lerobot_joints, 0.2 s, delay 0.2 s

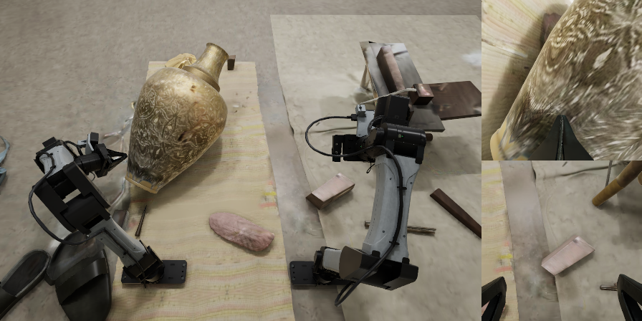R joints -13 76 97 -84 -6 -11, 271 -312 309, 47 -1 -88, -2 -100 0, 98. L joints 42 109 79 -60 57 10, 353 400 140, 57 -61 -55, 23 -52 82, 0. Camera -139 -10 950, 51 1 -86, 1 -100 0
{"right_j1.pos": -13.0, "right_j2.pos": 75.9, "right_j3.pos": 97.4, "right_j4.pos": -83.7, "right_j5.pos": -5.6, "right_j6.pos": -10.6, "right_grip.pos": 100, "left_j1.pos": 42.5, "left_j2.pos": 108.6, "left_j3.pos": 79.4, "left_j4.pos": -59.9, "left_j5.pos": 56.7, "left_j6.pos": 10.1, "left_grip.pos": 0}

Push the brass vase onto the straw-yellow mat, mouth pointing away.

{"right_j1.pos": -13.0, "right_j2.pos": 75.9, "right_j3.pos": 97.4, "right_j4.pos": -83.7, "right_j5.pos": -5.6, "right_j6.pos": -10.6, "right_grip.pos": 100, "left_j1.pos": 40.9, "left_j2.pos": 103.5, "left_j3.pos": 72.6, "left_j4.pos": -61.2, "left_j5.pos": 57.9, "left_j6.pos": 9.4, "left_grip.pos": 0}
